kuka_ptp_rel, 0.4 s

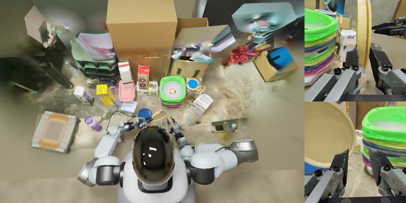R joints -34 31 -72 114 32 27 58, 355 -119 307, 90 33 -27, 35 -94 2, 28. L joints 63 -58 -4 -81 -34 -17 56, 361 11 301, 30 -95 -3, -94 -30 17, 16. Camera 10 -2 1609, 35 1 -94, -3 -100 -2

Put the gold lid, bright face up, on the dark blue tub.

R: PTP_REL {A1 6.45, A2 -6.90, A3 0.44, A4 0.06, A5 6.38, A6 -3.92, A7 -19.94}
R: GRIP(42.7)
L: PTP_REL {A1 3.39, A2 4.27, A3 -2.40, A4 -5.78, A5 14.33, A6 -8.65, A7 -8.89}
L: GRIP(0.0)
